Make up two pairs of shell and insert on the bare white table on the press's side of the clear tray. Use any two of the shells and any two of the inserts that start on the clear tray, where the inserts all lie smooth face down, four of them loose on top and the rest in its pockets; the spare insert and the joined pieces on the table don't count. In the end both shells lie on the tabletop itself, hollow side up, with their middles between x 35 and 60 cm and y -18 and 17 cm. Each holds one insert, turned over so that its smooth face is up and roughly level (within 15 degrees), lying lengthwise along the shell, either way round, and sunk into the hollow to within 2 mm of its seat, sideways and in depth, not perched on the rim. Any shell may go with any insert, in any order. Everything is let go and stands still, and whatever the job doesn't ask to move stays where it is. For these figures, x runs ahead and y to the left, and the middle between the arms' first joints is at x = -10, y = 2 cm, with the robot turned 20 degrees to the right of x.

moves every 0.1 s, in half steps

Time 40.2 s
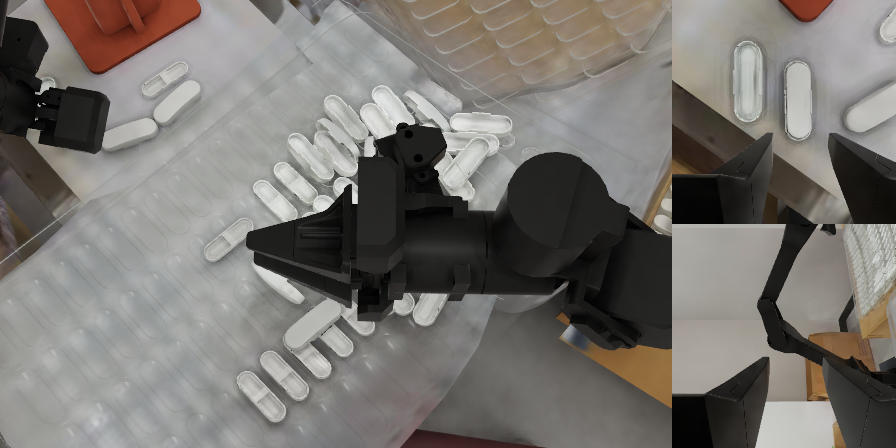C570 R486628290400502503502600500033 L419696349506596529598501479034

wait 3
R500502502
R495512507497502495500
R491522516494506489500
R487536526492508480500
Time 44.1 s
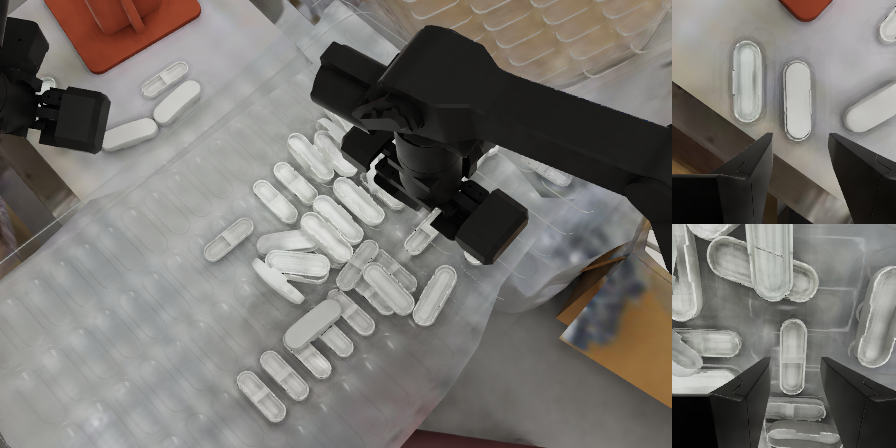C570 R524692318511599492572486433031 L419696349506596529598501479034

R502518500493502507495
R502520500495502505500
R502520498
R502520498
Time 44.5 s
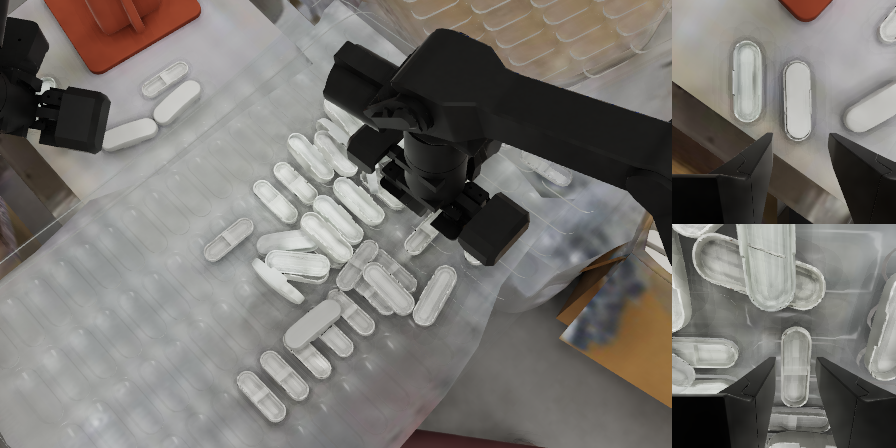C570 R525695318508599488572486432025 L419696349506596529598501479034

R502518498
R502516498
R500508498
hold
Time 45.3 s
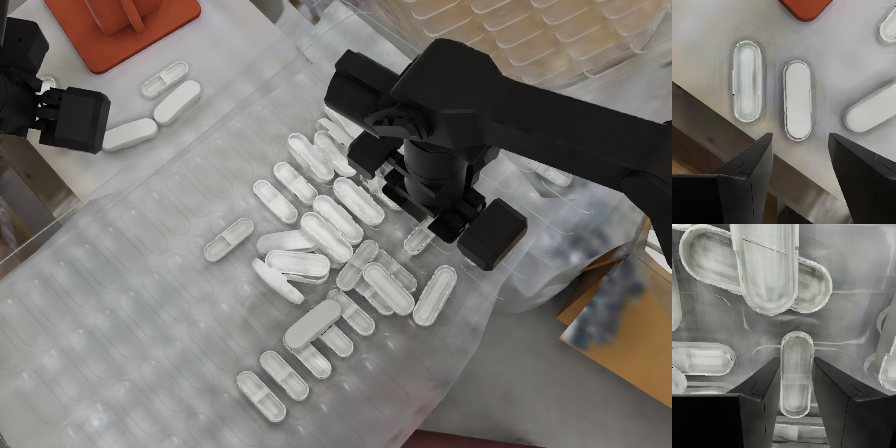C570 R525698317507599488572487432019 L419696349506596529598501479034

R502500500500500500495
R500500500500500500495
R500500500500500500495
R500500500500500500495
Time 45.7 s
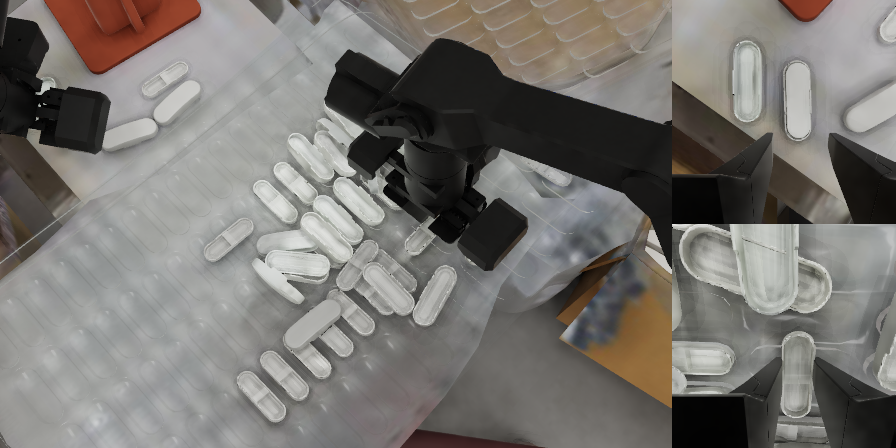C570 R525698317507599488572487432017 L419696349506596529598501479034

R500500500500500500507
R500488500 L511490488505494493495
R500478500 L523478476513490486495
R495466497503498507500 L536468462518488479500
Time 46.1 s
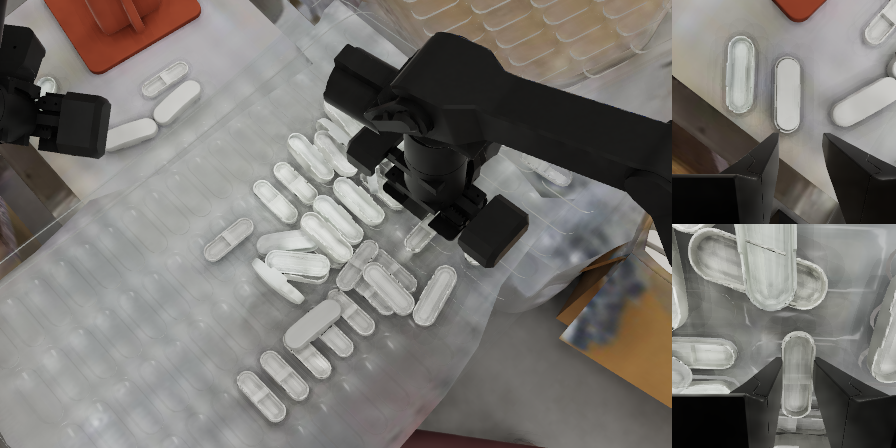C570 R525695317507599488572487432017 L422693346509593534599496483028

R489460492507496514500 L541464457519488477500
R480458486512494523500 L544460454520486473500
R473460482514494531500 L543458456518488471500
R471460482516492534500 L543460456516488471500
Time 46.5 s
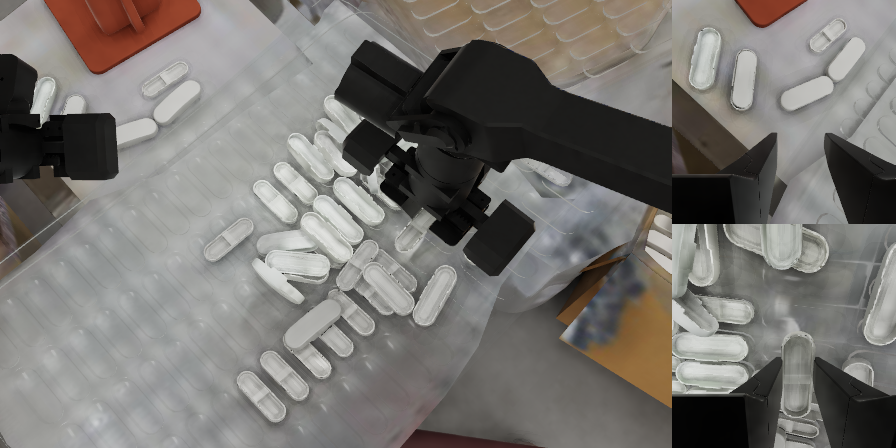C570 R521687315490599496575505434017 L430685337522585548598480491029

R469458482517490536500 L543458456516490469500
R471458484516490534500 L542460453514492468500
R469458482515490536500 L544460454513492466500
R471458482516490534500 L543458456511494465500
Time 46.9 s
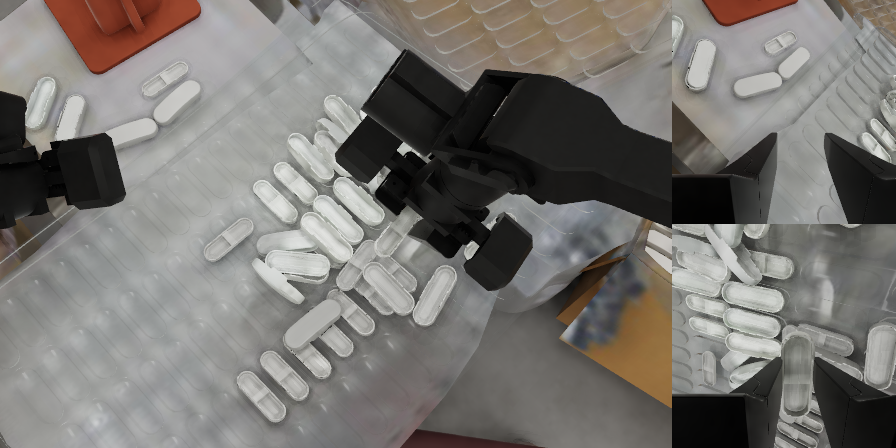C570 R515680312470595505576527440017 L437678329534575557593463494029

R471456482515490536500 L544458454509496465500
R471456482516490534500 L541458455507498465500
R471458482516490534500 L542458453505498464500
R469458480516488534500 L544458454505498464500
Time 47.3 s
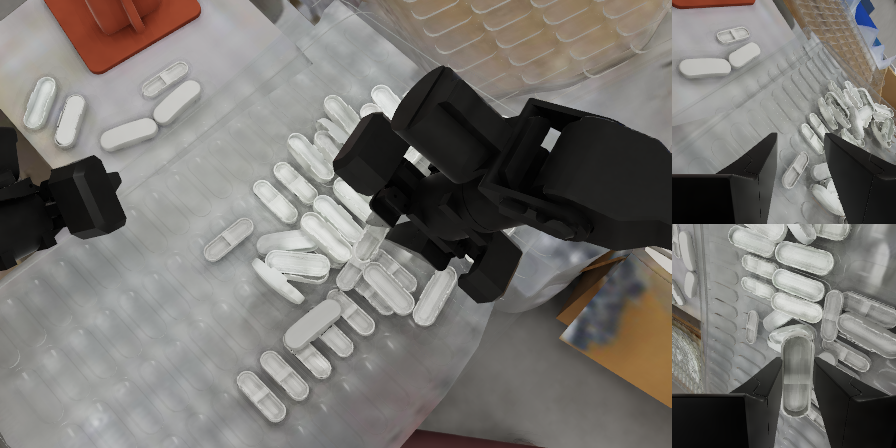C570 R509672308447584512570551450017 L445669320549562562581442494029

R471456480513488535500 L544458454503500464500
R471454482515488536500 L542458453501502464500
R471456482516488534500 L542458453501504464500
R471456482516488534500 L542458453499506463500
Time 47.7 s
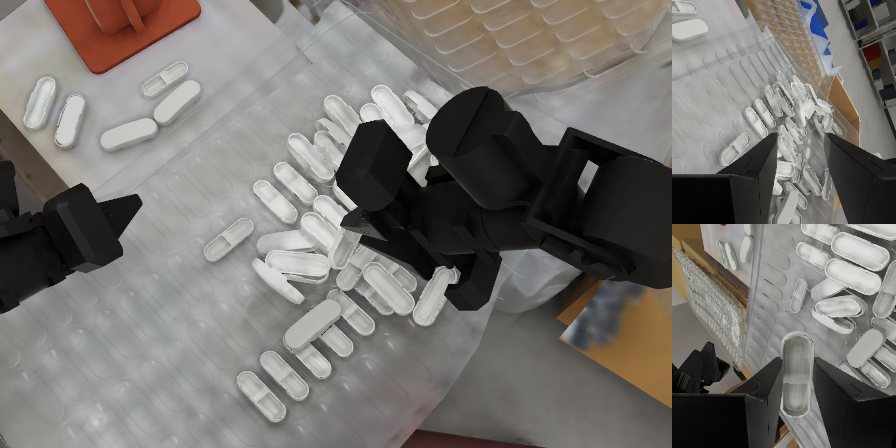C570 R502662304426565515557574464017 L455660310564545562562422492029

R471454480516488534500 L541456455499506465500
R471456482516488534500 L542456453497506465500
R471456480516488534500 L542458451495508464500
R473456480516488534500 L540458453494510466500
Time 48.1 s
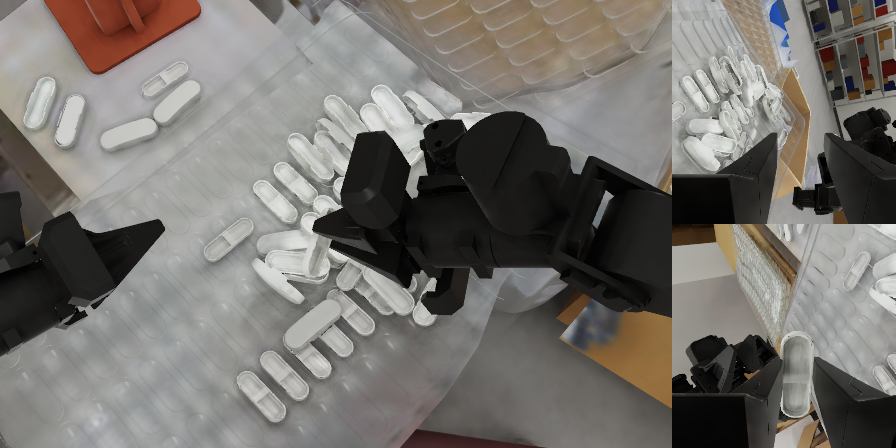C570 R496653301411544514540588477017 L463651301576529558540409492029

R473456480516486534500 L540458453494512466500
R473454482516486534500 L540458453492512466500
R473454480516488534500 L542458453492514468500
R473456480516488534500 L542456453492514468500
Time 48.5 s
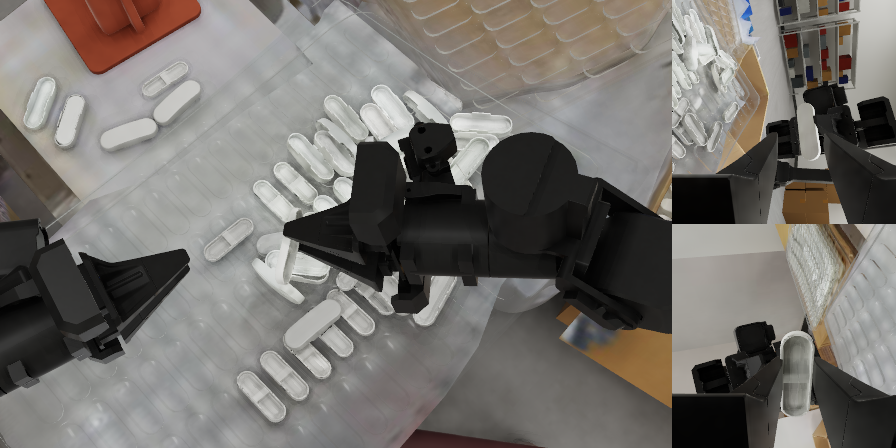C570 R490644297403521509520598490017 L471643292586513550518402494029

R473458480516488534500 L542458453490516469500
R477464483515490527500 L532464461491514474500
R482470486512492523500 L524470470492510480500
R491484494506494511500 L514486482496506489500
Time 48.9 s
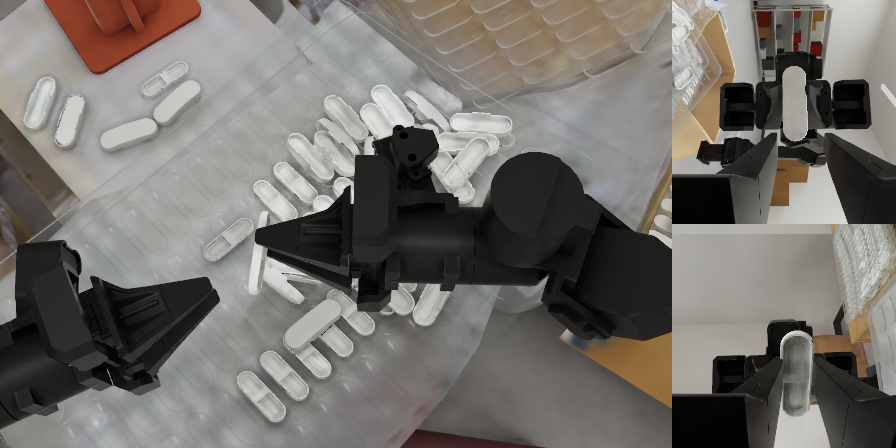C570 R486637294400502504502600500017 L477636285591500542501400499029

R496496497 L505496493
hold
hold
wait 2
R494498499
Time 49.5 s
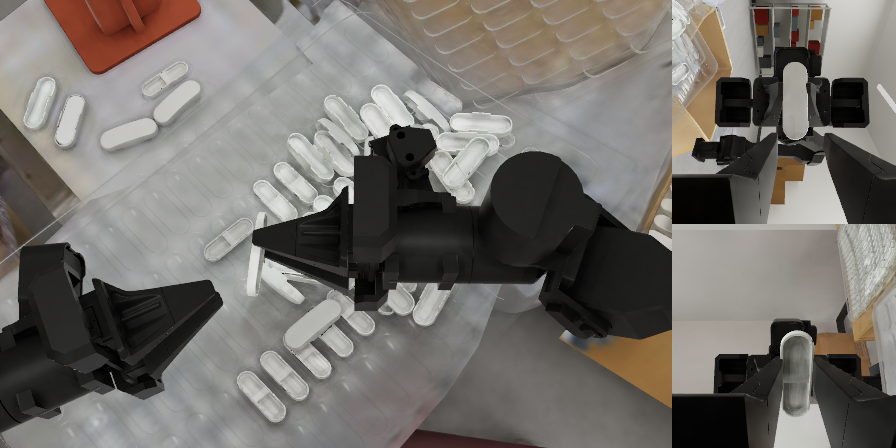C570 R485637294400501502501600500017 L478636285591500542500400500029

R489500496
R484496491
R479496492
R477494491
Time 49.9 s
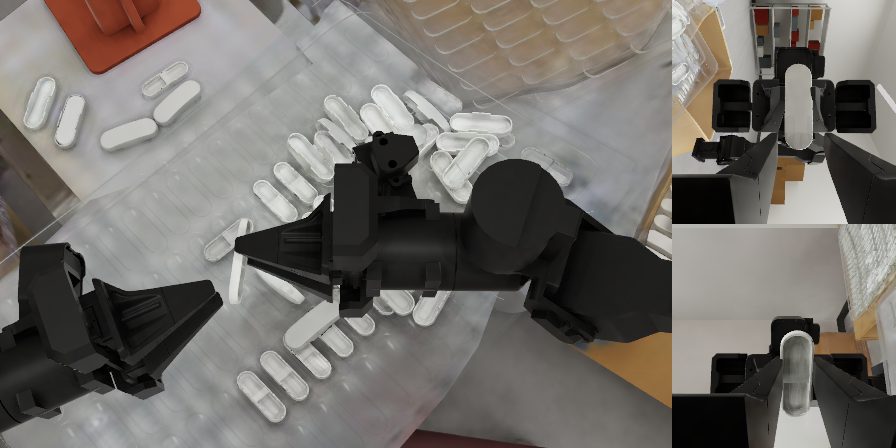C570 R482637292400501502501600500017 L478636285591500542500400500029

R480496490
R487498493
R489500494
R489500494
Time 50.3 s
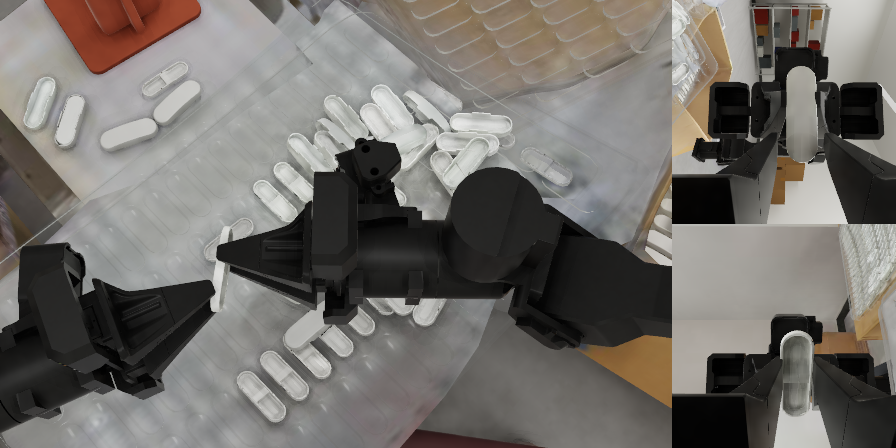C570 R479637291400502502502600500017 L478636285591500542500400499029

R492500498
hold
L500500502500500500495
L500500502500500500495
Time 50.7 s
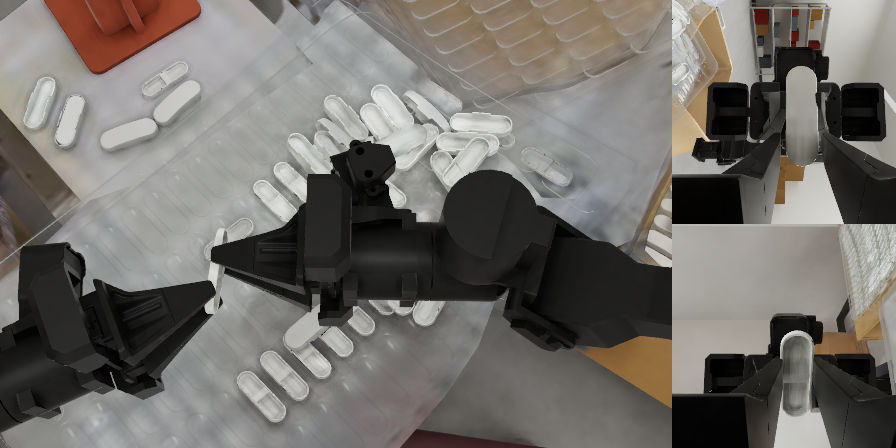C570 R478637291400502502502600500017 L478636285591500542500400499024

L500500500500500500494
L500500498500500500494
L500500500500500500495
L500502500500500500494
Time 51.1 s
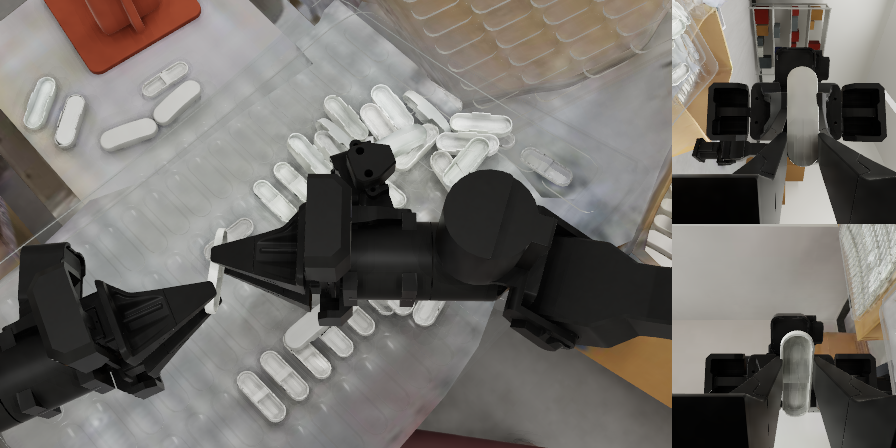C570 R478637291400502502502600500017 L478636285591500542500400500018

L500500500500500500495
L500500500500500500495
R500498498500500502517 L500500500500500500507
R500500498500500500517
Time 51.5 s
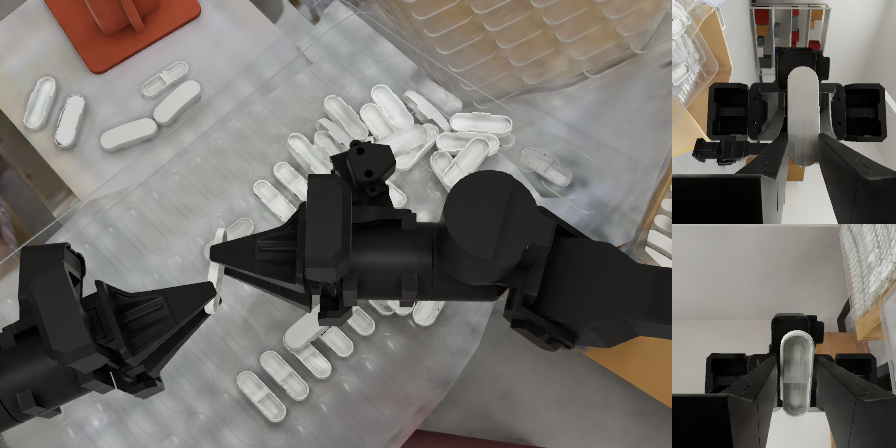C570 R478637291400501502501600500024 L478636285591500542500400499016

R500500500500500500509
hold
hold
hold
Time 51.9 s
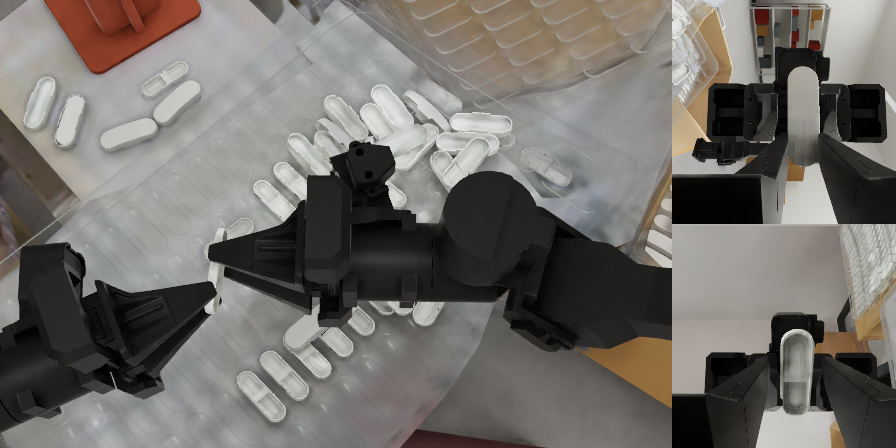C570 R478637290400501502501600500033 L478636285591500542500400499016

hold
R529482500 L477482502
R555464499 L453462503
R543472500 L465470501
R515490499 L488490500
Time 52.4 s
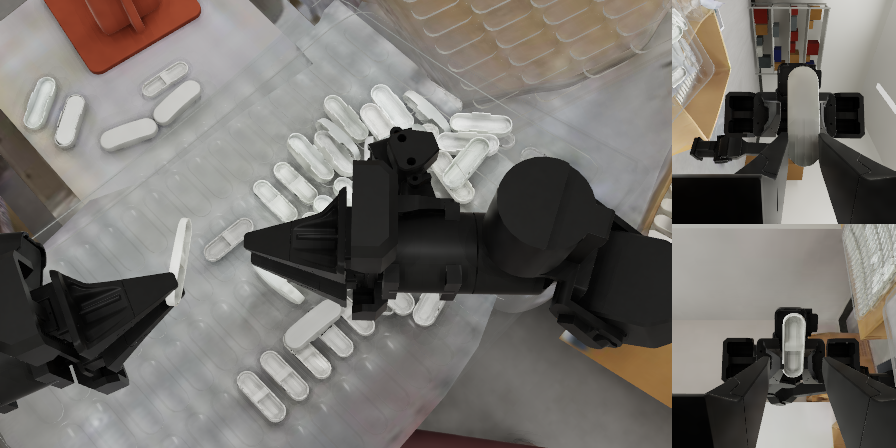C570 R485632291400501503501600500033 L472631285591500542500400499016

hold
hold
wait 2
L501502504502498502500
L501506515503496507500
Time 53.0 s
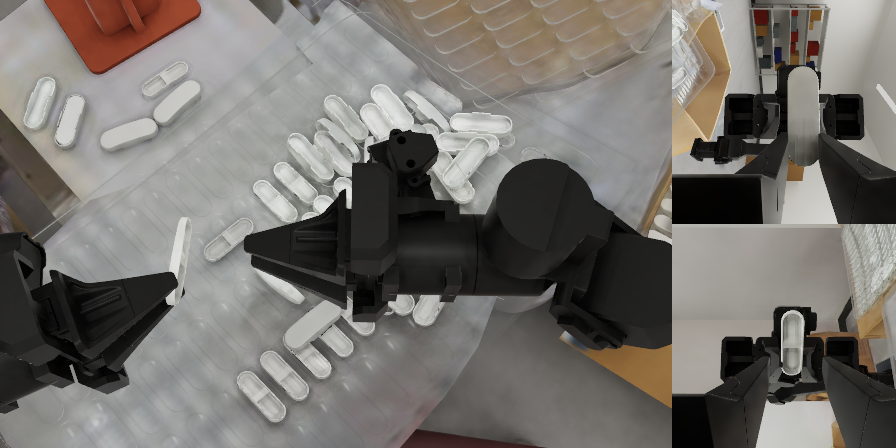C570 R485632290400501503501600500033 L472631286591500542501400499016

L500510531504492513500
L499516545506488520500
L494522560509486524500
L492528572510484531500
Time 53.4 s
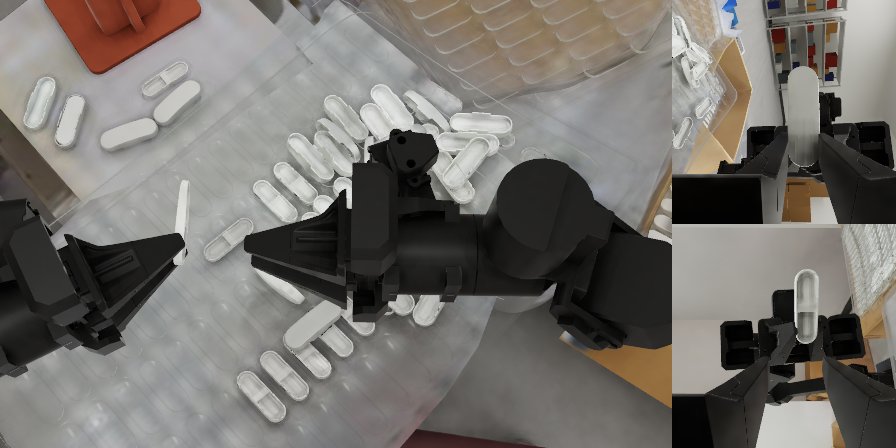C570 R485632290400501503501600500033 L471635295586511550515401495016

L486536583509482536500
L480542590510482543500
L473550597509484547500
L464556599508486551500
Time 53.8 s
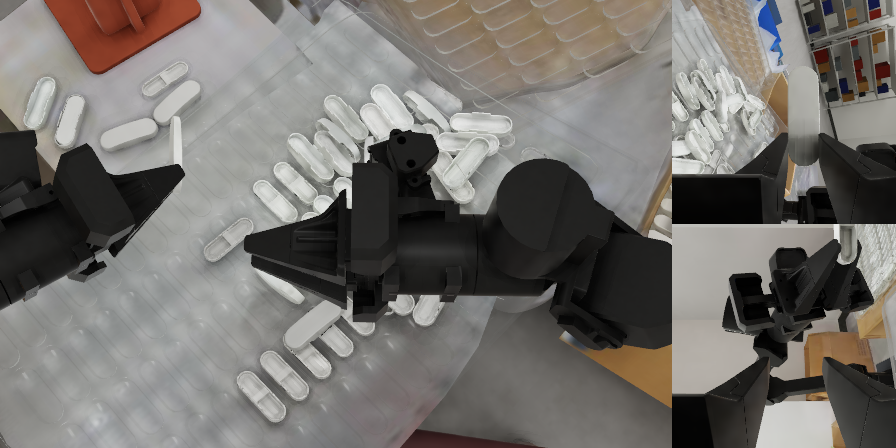C570 R485632290400501503501600500033 L467644313574532560545411492016

L453564603506488554500
L444570599501492555500
L434572597499494557500
L425578591497498558500
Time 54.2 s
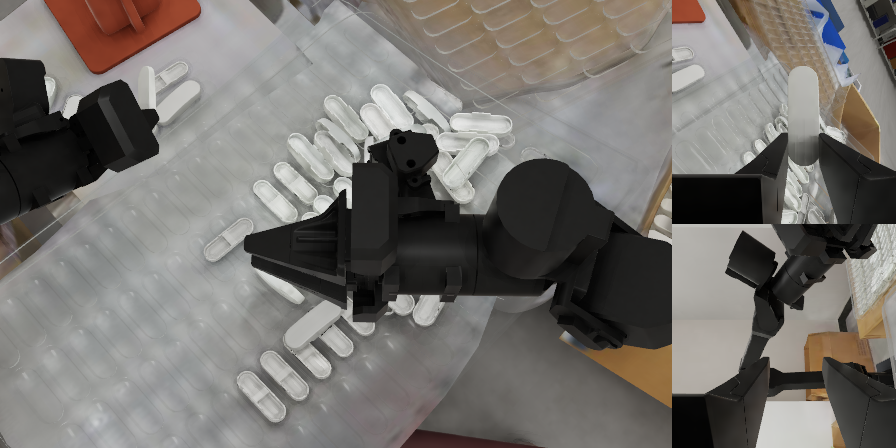C570 R485632290400501503501600500033 L456659332553556563575435494016

L417582581493502558500
L412582572489506555500
L408582561486508552500
L406582551482510548500
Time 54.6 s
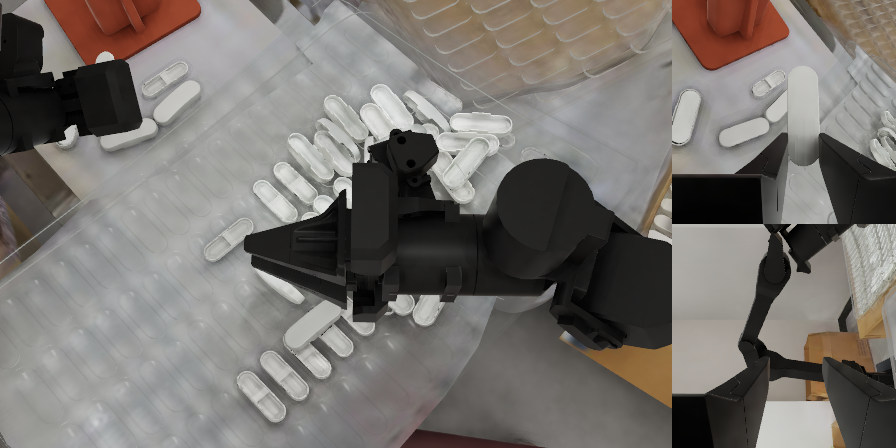C570 R485632290400501503501600500033 L438675346532577555594466494016

L406578541479514543500
L410572531478516538500
L414568522477516534500
L422560515480516529500
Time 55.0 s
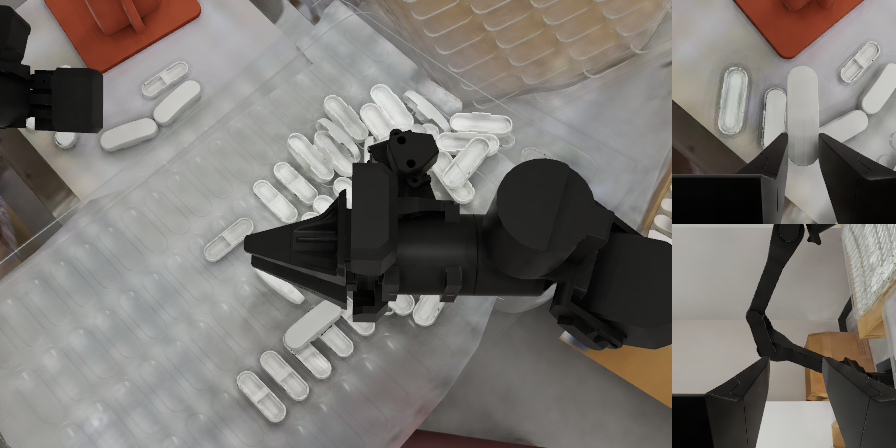C570 R485632290400501503501600500033 L421690351515591539598489486016

L431554509481514523500
L440546504482514519500
L451536501485512515500
L465526499488508510500
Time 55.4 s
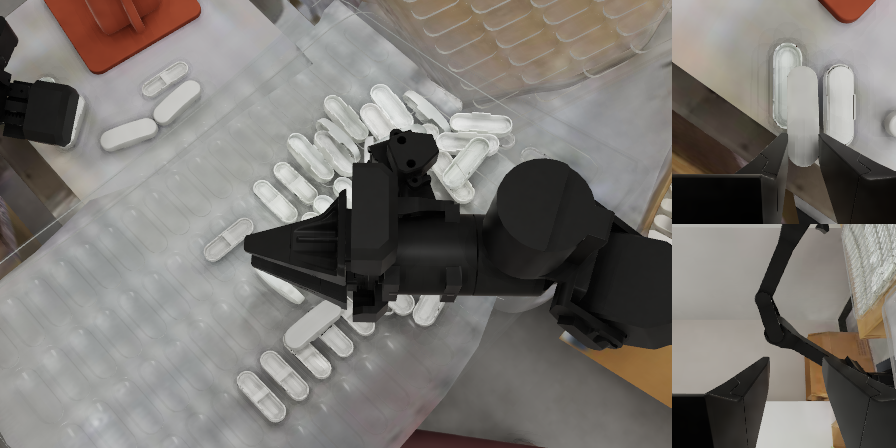C570 R485632290400501503501600500033 L411698352508596528598498479016

L480514500493504505500
L491504502
hold
hold
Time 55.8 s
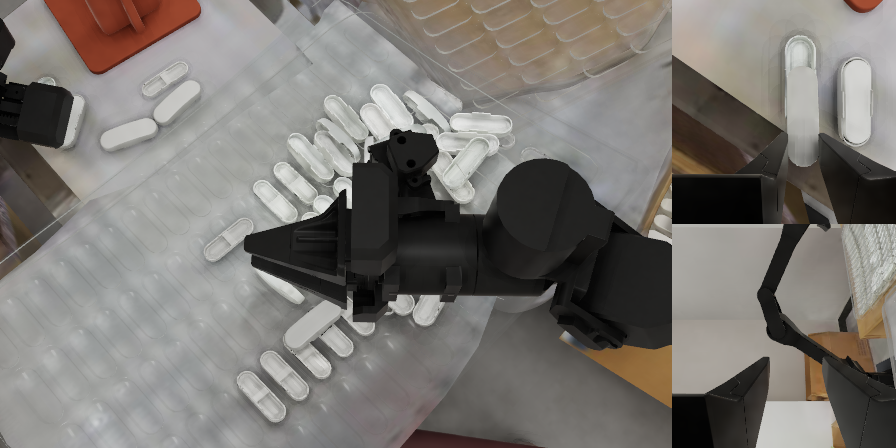C570 R485632290400501503501600500033 L408700352507597525597499477016

hold
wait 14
L501504504
L504508511
L503512517
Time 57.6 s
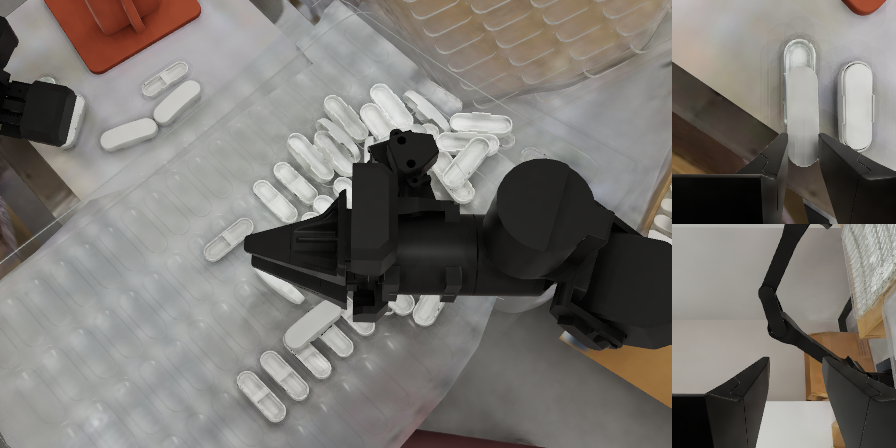C570 R485632290400501503501600500033 L409701353507597525597499477016

L502512519
L503512515
L502510513
L500508508
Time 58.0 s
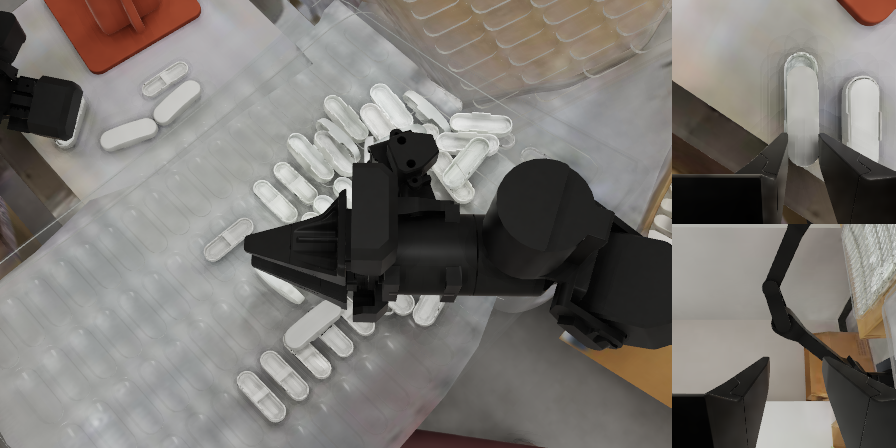C570 R485632290400501503501600500033 L409704356507597525597499477016

L501508506
L501504506
L500502508
L502500511
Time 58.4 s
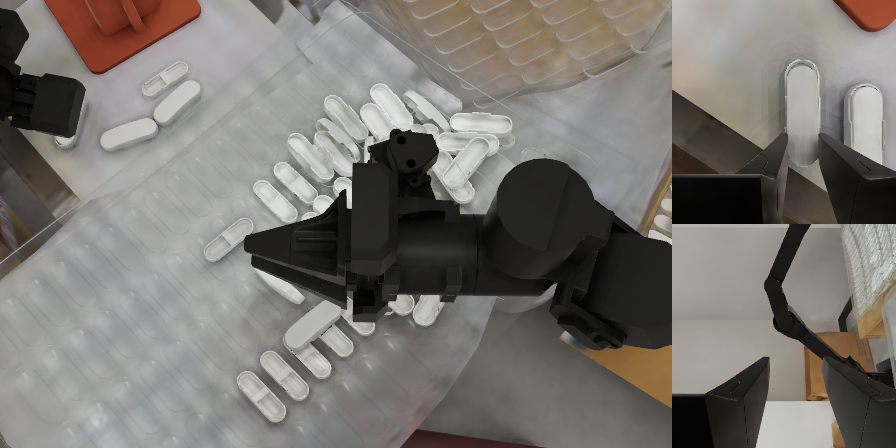C570 R485632290400501503501600500033 L409705357507597525597499477016

L502500509
L501500506
L499500506
L499500504500500500518
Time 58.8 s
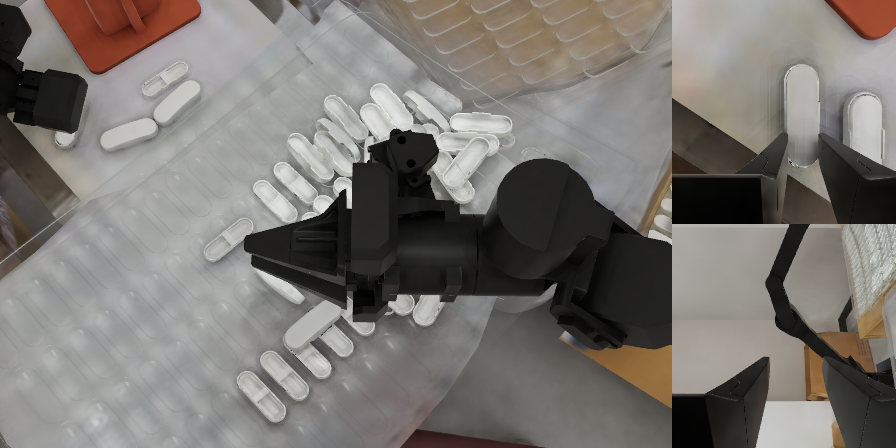C570 R485632290400501503501600500033 L410705358507597525597499477020

L499500504502500500518
L500500502500500500510
hold
hold
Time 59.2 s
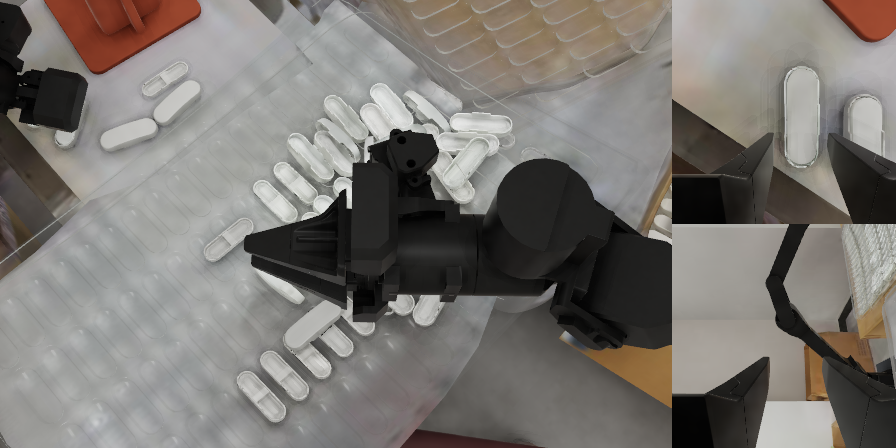C570 R485632290400501503501600500033 L410705359507597525597499477033

hold
hold
L496468487
L495434475
L496450481
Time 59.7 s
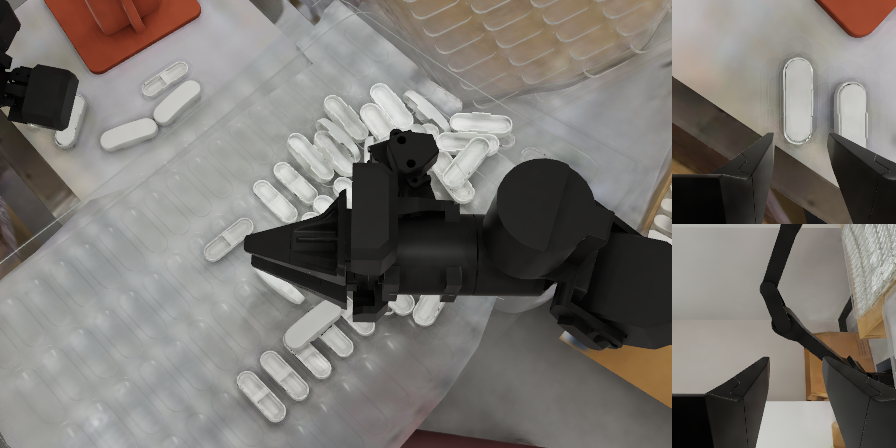C570 R485632290400501503501600500033 L409698356507597525597499477033

L497482495
hold
hold
hold
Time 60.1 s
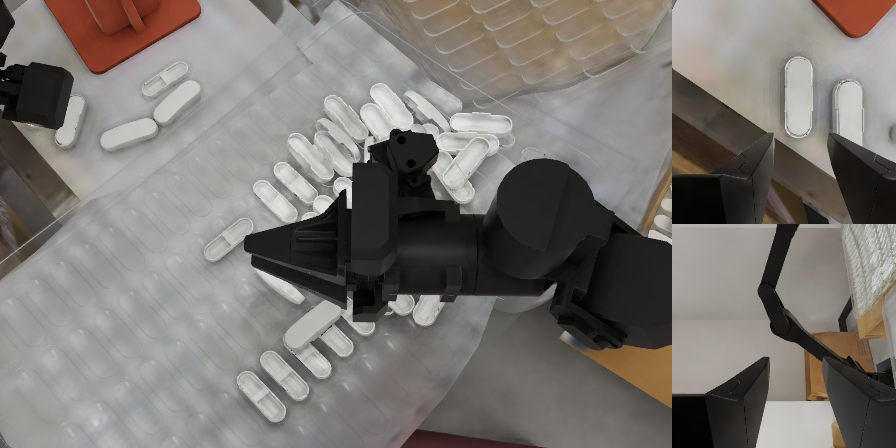C570 R485632290400501503501600500033 L409697356507597525597499477033

hold
hold
hold
hold
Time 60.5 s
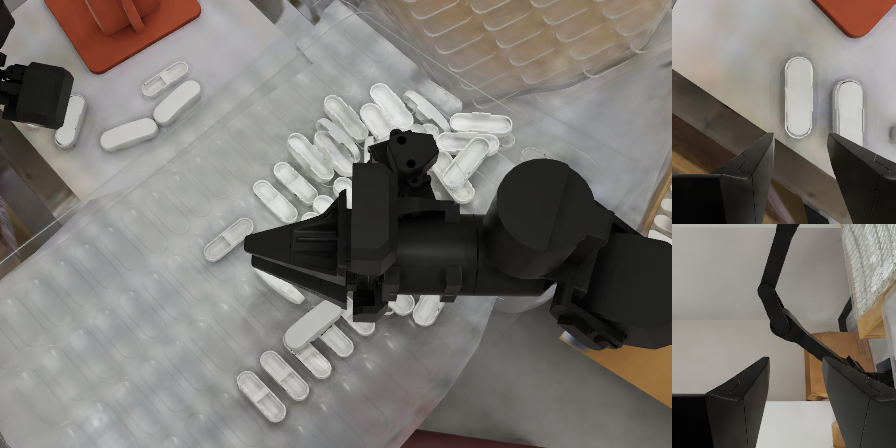C570 R485632290400501503501600500033 L409697356507597525597499477033

hold
hold
hold
hold
